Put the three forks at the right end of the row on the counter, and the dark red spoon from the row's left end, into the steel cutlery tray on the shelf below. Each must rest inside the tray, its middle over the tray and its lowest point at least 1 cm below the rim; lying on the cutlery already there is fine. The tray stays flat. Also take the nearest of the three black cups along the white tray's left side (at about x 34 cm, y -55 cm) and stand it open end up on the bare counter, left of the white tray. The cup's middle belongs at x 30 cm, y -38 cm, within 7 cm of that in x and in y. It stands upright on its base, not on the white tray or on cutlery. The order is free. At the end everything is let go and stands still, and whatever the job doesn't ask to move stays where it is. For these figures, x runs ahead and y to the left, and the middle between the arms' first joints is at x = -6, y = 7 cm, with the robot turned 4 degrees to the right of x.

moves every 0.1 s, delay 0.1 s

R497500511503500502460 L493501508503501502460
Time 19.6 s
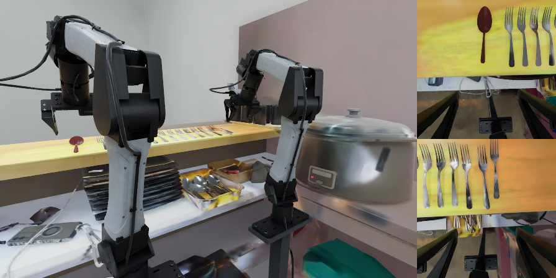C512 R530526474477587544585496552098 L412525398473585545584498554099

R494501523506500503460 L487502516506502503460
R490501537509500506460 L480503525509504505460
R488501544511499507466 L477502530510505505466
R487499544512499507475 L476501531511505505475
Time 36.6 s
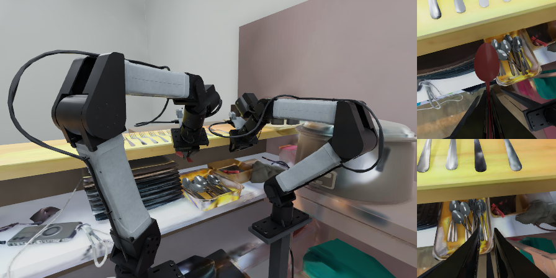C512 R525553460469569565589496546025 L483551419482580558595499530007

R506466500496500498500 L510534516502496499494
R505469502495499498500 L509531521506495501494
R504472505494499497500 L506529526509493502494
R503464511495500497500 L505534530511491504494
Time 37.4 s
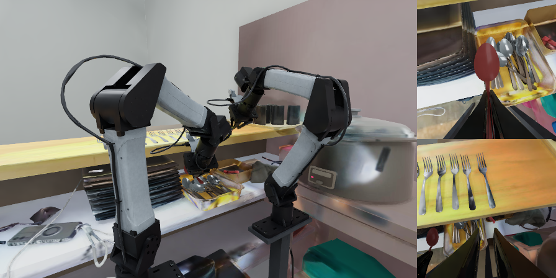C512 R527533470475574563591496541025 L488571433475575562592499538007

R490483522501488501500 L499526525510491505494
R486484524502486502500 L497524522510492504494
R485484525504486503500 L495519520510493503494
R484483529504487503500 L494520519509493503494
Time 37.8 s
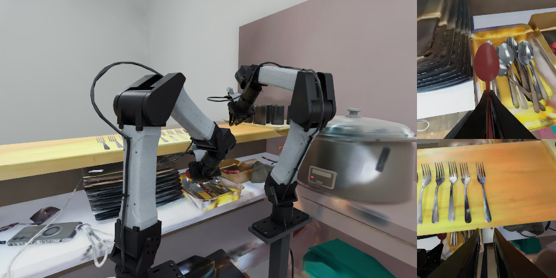C512 R525531479471575559588496548025 L489580442469569565590499544007

R485485527504488503500 L493522516507493504494
R487486519504490503500 L492517511505494504494
R491486510504492503500 L489515508504495503494
R493487503504494502500 L487513507503495502494
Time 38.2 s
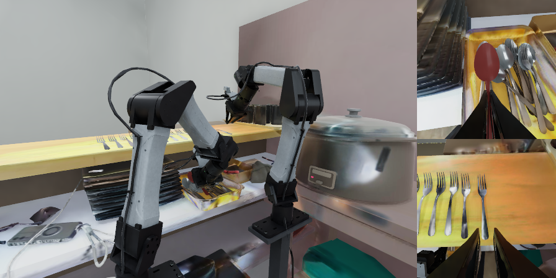C512 R522530488466574558584496554025 L490585447467565568589498546007

R495487500504495502500 L486513506502496502494
R495488500503496502500 L487515503501497503494
R495489500503496502500 L488516501500497504494
R496489500503497502500 L489516500499498504494
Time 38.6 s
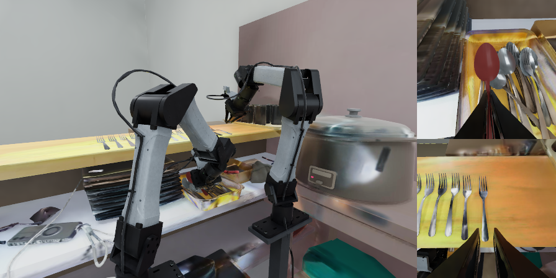C512 R522529489465574558583496555025 L489587450466563569588495548007

R496491500502497502500 L488516500499498504494
R498494500 L487515500499498504494
R499497500 L489513498499498504494
L490511497498498504494
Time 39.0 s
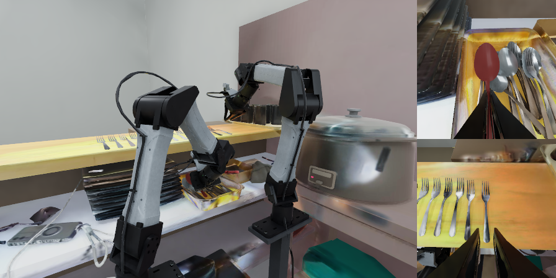C512 R521526489462571559582496558025 L488589452465563570587495548007

R501502500 L491510495498499504494
R501502500 L491509495498499504494
R501502500 L491509495498499504494
R500502500 L490509494498498504494
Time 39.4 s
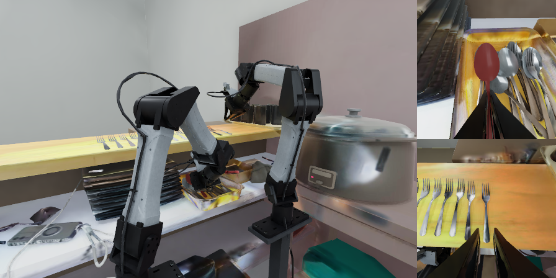C512 R521526489461571559581496558025 L488589452465563570588495548007

R500502499 L491508495498498503494
R500502499 L493506497499498502494
L496502499
hold
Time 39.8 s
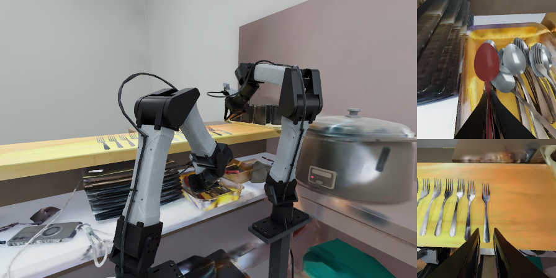C512 R521526489461571559581496558025 L486592451463563568587498549007

hold
hold
hold
R496508506 L501500500500500500519
R491514512 L501500500500500500519
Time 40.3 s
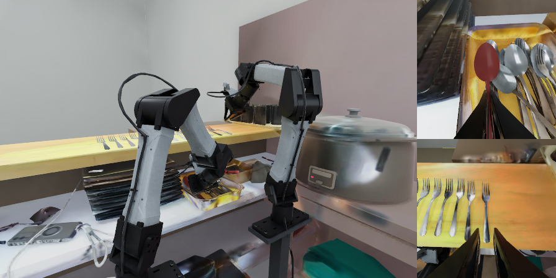C512 R521526489461571559581496558025 L486592450462563568587498550008

R486524521 L504491493499500499515
R481532526 L507483486
R484525522 L507482486
R488520519 L510469482499501497500
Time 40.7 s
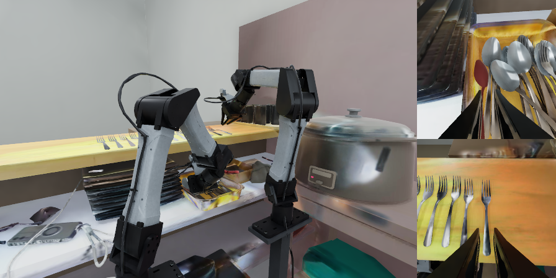C512 R517534494462573556581497559025 L485592449461564566587501550024

R491515516504502501500 L513459478499500496500
R492516513503502501500 L513456477499500496500
R493513510 L511452476499501496500
R495508507 L506453474497501496500
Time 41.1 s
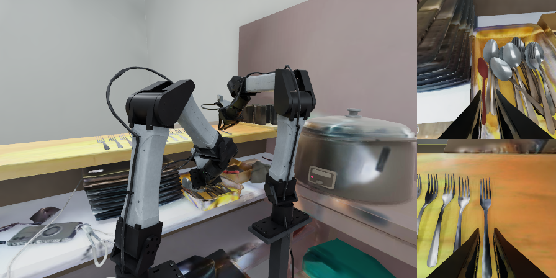C512 R515539497462573557581497558025 L488584443463566565587500549024

R497503505 L501456473496502497500
R498503503 L496455474495504496500
R498503502 L492455474494506495500
R498504501 L489455474494508495500
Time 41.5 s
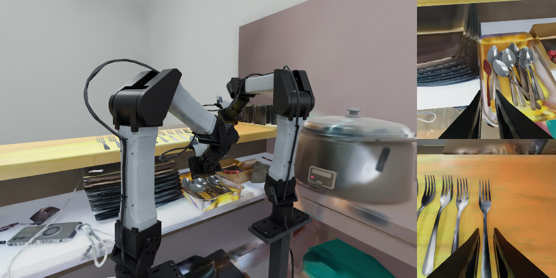C512 R514539499462572558582496557025 L487570436465568564588499548024

R498504501 L487454475493510495500
R499503501 L483456476493510496500
L483457476492511496500
L482459475492511497500
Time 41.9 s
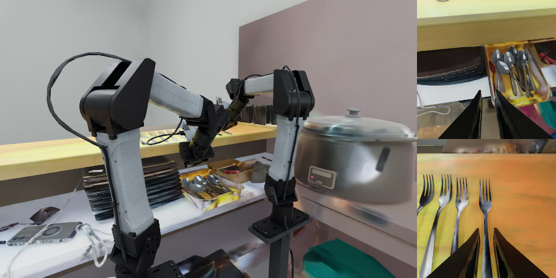C512 R514540499462572559582496557025 L482559430470571564590498544024

L481461475493511497500
L479462474493511497500
L477464474494511497500
L477464475495510497500
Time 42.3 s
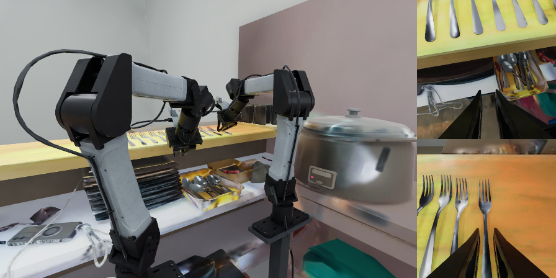C512 R514540499463572559582496557025 L474548425475575562592499540024

L479467476496510497500
L487475480497509497500
L491479482497509497500
L493481484498509497500
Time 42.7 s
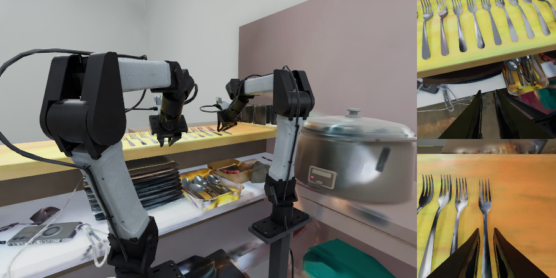C512 R514540499463572559582496557025 L465540420477577560593499537024

L493480486499508497500
L495479487501507497500
L498480489501507497500
L499482490501507497500
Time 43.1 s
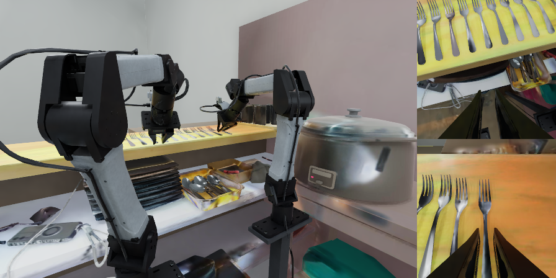C512 R514540499463572559582496557025 L461537417478579558594501534024

L500483491502506496500
L500484491502506496500
L501483491503506496500
L501482492503505497500
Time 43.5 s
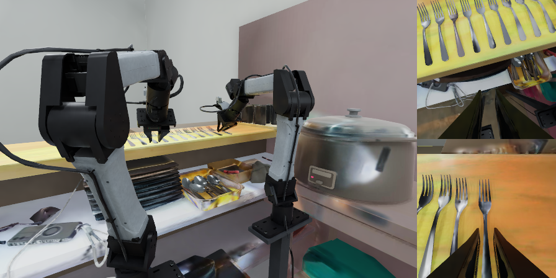C512 R514540499463572559582496557025 L458535416480580557595501533024

L503484493503505497500
L505486494503505497500
L506488495503504497500
L506488495504504496500
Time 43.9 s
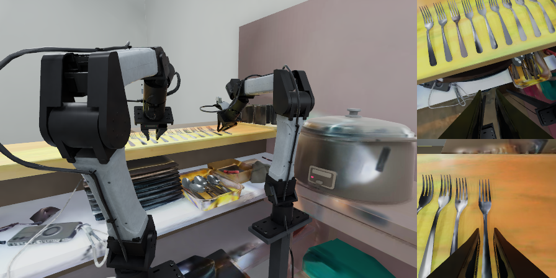C512 R514540499463572559582496557025 L457534415480580557595501532024

L506487496504504496500
L506487496504504496500
L505488497504503497500
L504493498502502498500
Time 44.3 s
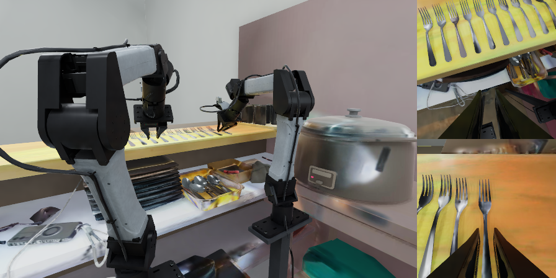C512 R514540499463572559582496557025 L458532414483579559596499529024

L502498499
hold
L500502501
hold
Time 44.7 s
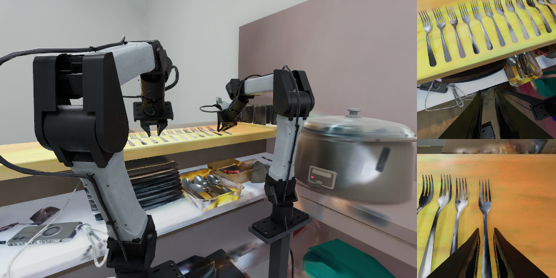C512 R514540499463572559582496557025 L459530414485579560596497528024

hold
hold
hold
hold
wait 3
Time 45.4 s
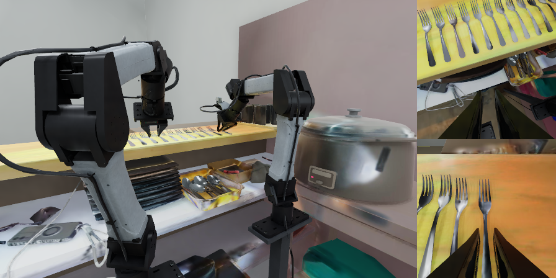C512 R514540499463572559582496557025 L459531414485579560596497528024

hold
R500500499500500500475
R500500499500500500475
R500500499500500500491
R500500499500500500495
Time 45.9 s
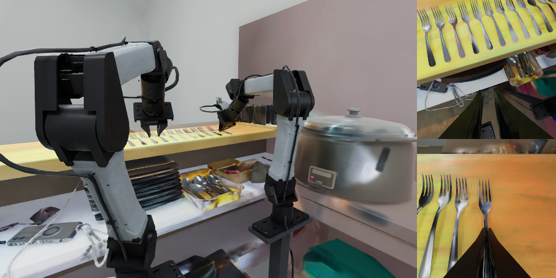C512 R514540499463572559582496557007 L459531414485579560596497528024

R500500499500500500495
R500500500500500500495
R502488497
R504476495
R508463489
R510452486
R508462489
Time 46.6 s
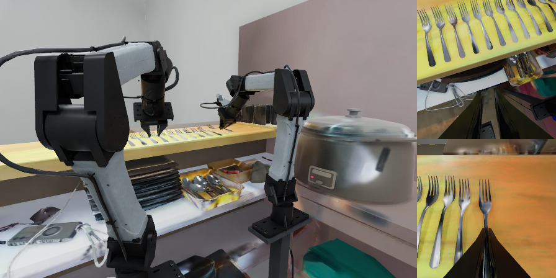C512 R514536497463573557582497557007 L459531414485579560596497528024

R506476492
R505486495
R504486498
R503484500504499502495
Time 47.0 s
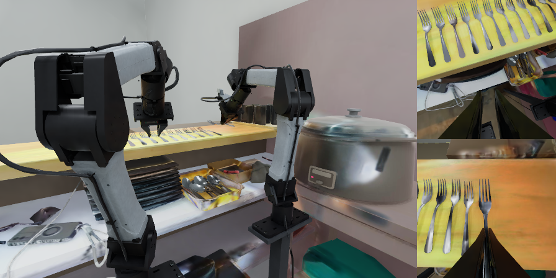C512 R515532494464575556582497557007 L459531414485579560596497528024

R502483501505499502495
R501484501505499502495
R500486500504500502495
R499490500503500501495
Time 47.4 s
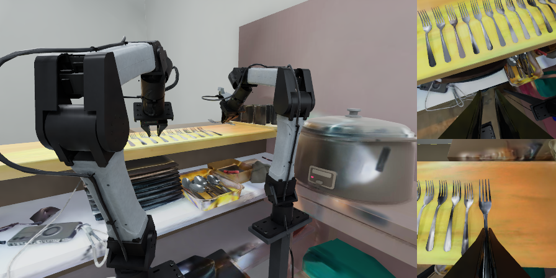C512 R516530494463573557582497557007 L459531414485579560596497528024

R500496501
hold
R500502501
R500502501
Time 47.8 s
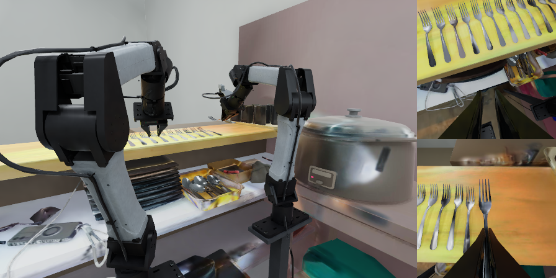C512 R516527494462572559582496557007 L459531414485579560596497528024

R500502501
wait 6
R503503487
R506503472498500499495
R510503459
R511500452498500498495
R510504450496500498495
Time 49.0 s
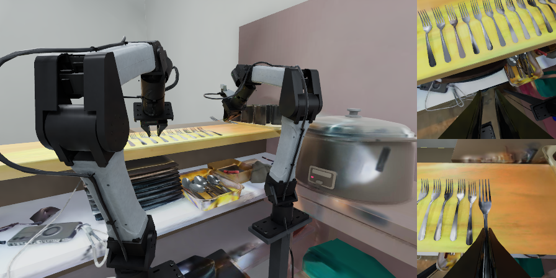C512 R518527488462571560582495557007 L459531414485579560596497528024

R508509462494500498495
R509513463493501497495
R509515461492501496495
R510514453493500496495
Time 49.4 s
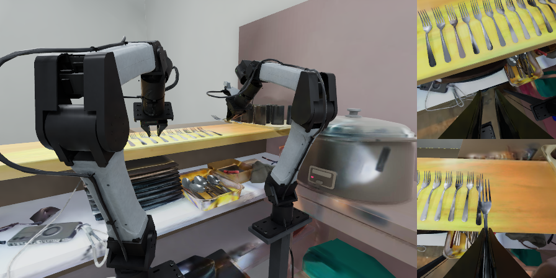C512 R520526476462571560581495558007 L459531414485579560596497528024

R510510461494501497495
R512511461494501497495
R512514460493502497495
R512517455492501496495
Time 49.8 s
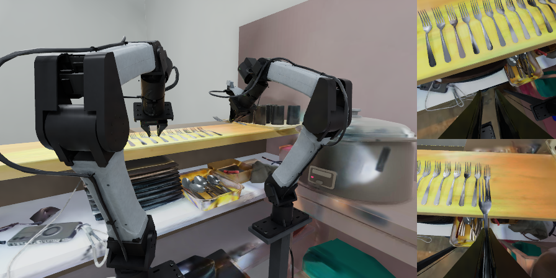C512 R522526463461571558580495560007 L459531414485579560596497528024

R511514463493502496495
R512521467493503496495
R513531468492503495495
R514539464491503494495
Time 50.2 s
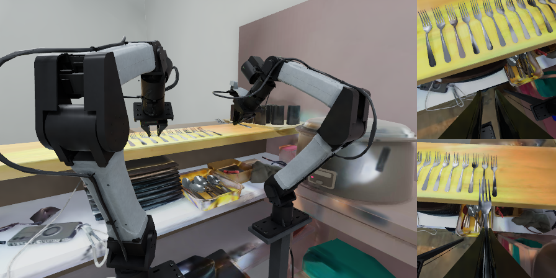C512 R524527451459572556579496562007 L459531414485579560596497528024

R512529474493504494495
R510532486494505495495
R508540496495506495495
R506550497495505495495
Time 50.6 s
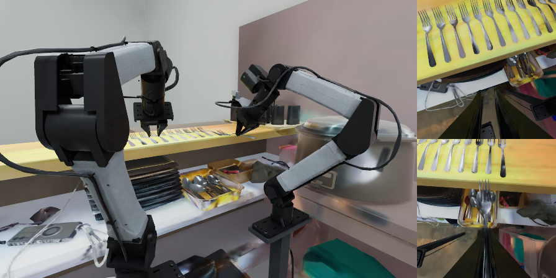C512 R527537443462576552578497562007 L459531414485579560596497528024

R503535499497503497495
R496529505
R490530510502503501495
R488539511502503501495
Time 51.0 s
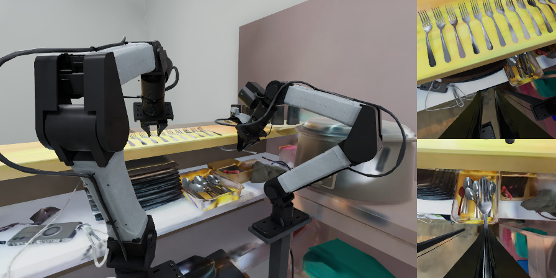C512 R527550442466580549579496561007 L459531414485579560596497528024

R490529509502502501495
R485523514506504504495
R478521518509504507495
R474528520511505507495
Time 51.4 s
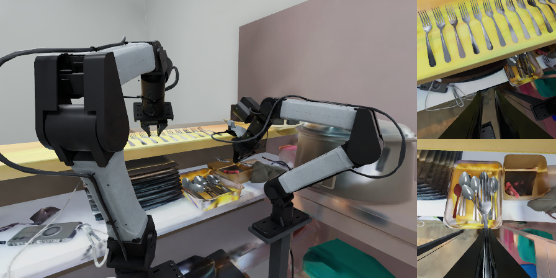C512 R524562444466579550580496560007 L459531414485579560596497528024

R480520519509505506495
R477515522510506508495
R474516524511506509495
R470524524511506508495
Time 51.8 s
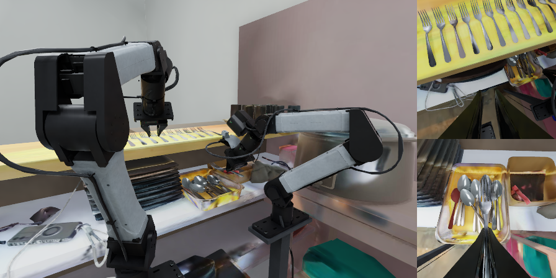C512 R516572449463573557581496558007 L459531414485579560596497528024

R477518520509505507495
R477512522510505508495
R479509522510505509495
R479511521509504508495
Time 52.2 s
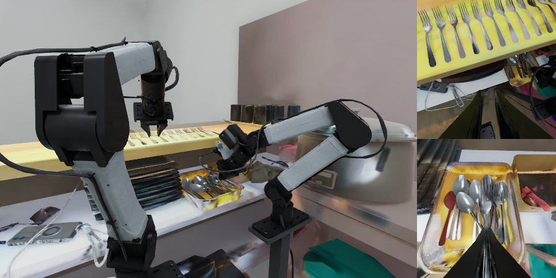C512 R510581453462568562583495556007 L459531414485579560596497528024

R482511517507504506495
R485507515506503506495
R488503513506503506495
R491502512505502505495
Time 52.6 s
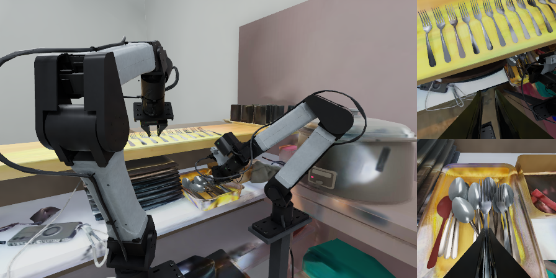C512 R506586457461566565583495555007 L459531414485579560596497528024

R495505510503502502495
R497506508
R498507507
R499509507
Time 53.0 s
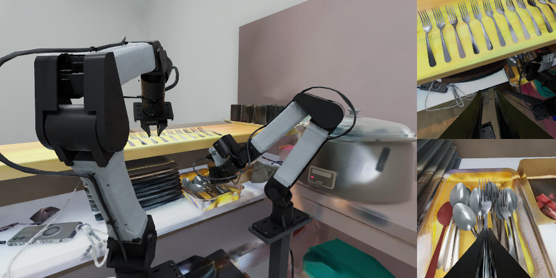C512 R504587459460563566584496554007 L459531414485579560596497528024

R500509506
R501507504
R501504502
R501504500
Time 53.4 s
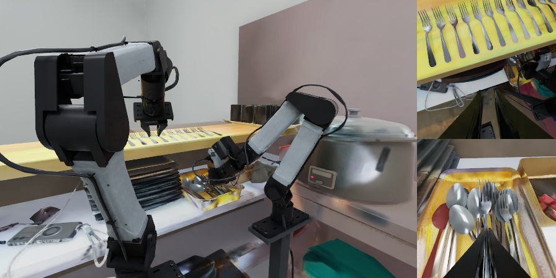C512 R503589460460562567584496554007 L459531414485579560596497528024

R502505500
R503505499
R503505499
R502503500
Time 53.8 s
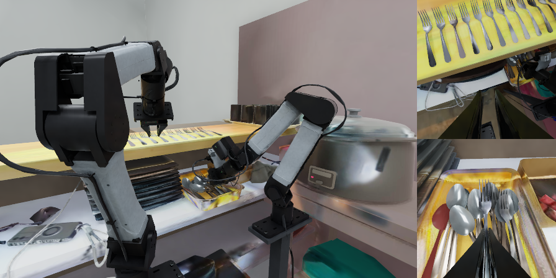C512 R503589460460562567584496554007 L459531414485579560596497528024

R502502500
hold
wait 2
R501500500500500500520
R501500500500500500520
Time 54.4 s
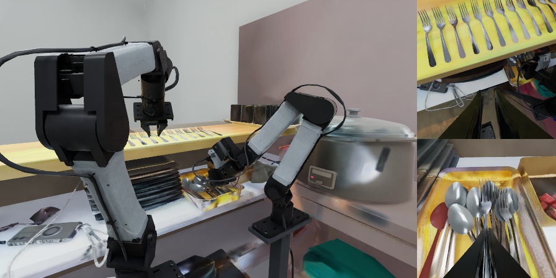C512 R503589460460563567584496554008 L459531414485579560596497528024

R500500500500500500515
hold
hold
hold
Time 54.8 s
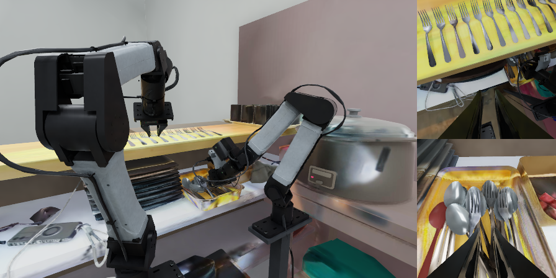C512 R504590460461563567584495554025 L459531414485579560596497528024

R505490494499500500500
R511480488498500499500
R520466479497500498500
R527459472494501496500
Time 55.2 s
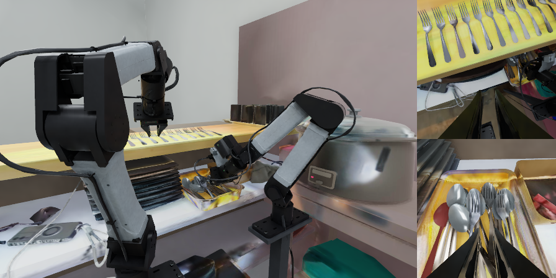C512 R506585459460561568584496554025 L459531414485579560596497528024

R529452473492502493500
R532452477490503490500
R531451489489505488500
R528451496488506487500
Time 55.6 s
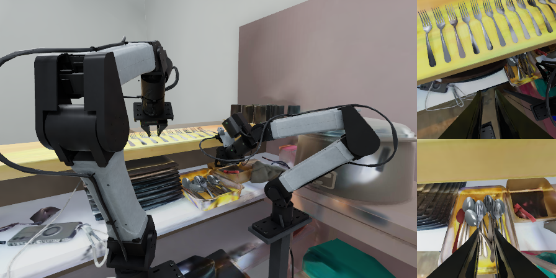C512 R510564454457560567584500554025 L459531414485579560596497528024

R524447502489507489500
R520444503489505490500
R515445510489504491500
R511446516489503492500
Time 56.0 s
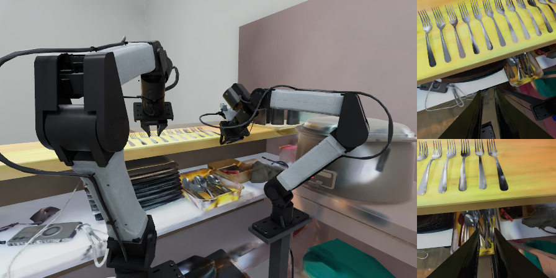C512 R515543457467567566588498547025 L459531414485579560596497528024

R503464523492498493500
R497480525494492495500
R494492524496489496500
R492490516498489499500
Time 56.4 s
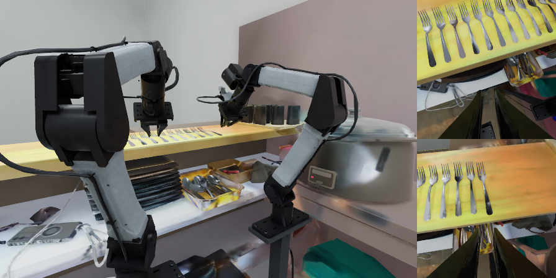C512 R516531468473573563590496544025 L459531414485579560596497528024

R487488516500489501500
R487489515501490502500
R487489518502491502500
R488489517502492502500
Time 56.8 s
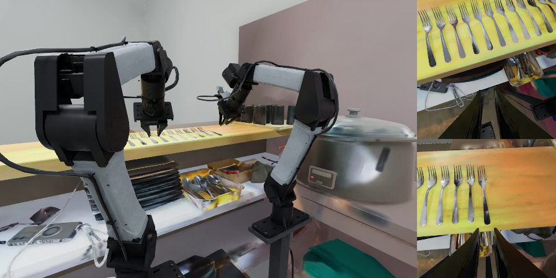C512 R515530474469574560586495550025 L459531414485579560596497528024

R488488515503493503500
R490487512503495503500
R491488510503496503500
R491489510502496503500
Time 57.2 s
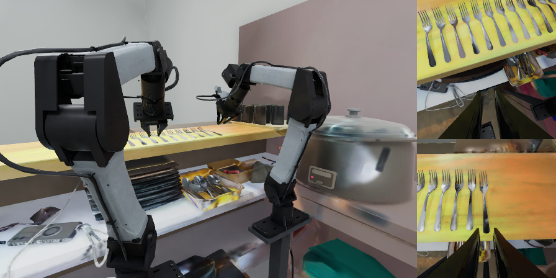C512 R513529479466574559584495554025 L459531414485579560596497528024

R492489510502496502500
R492490511502496502500
R493490508502497502500
R494491505502498502500
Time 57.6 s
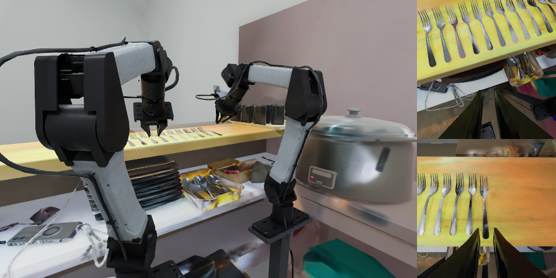C512 R511529482465573558583495556025 L459531414485579560596497528024

R495491503502498503500
R496491502502498503500
R496491502501498502500
R497492502
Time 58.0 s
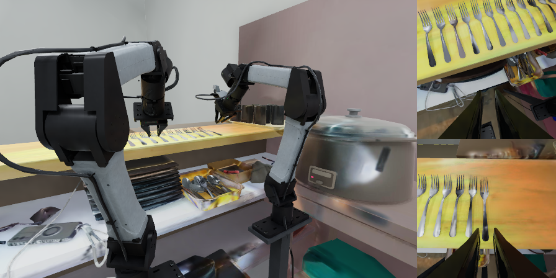C512 R511528482464573558582495557025 L459531414485579560596497528024

R497493501
R499498500
hold
hold
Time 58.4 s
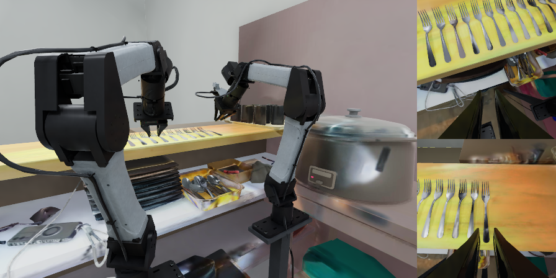C512 R510526483462571559582496558025 L459531414485579560596497528024

hold
hold
hold
hold
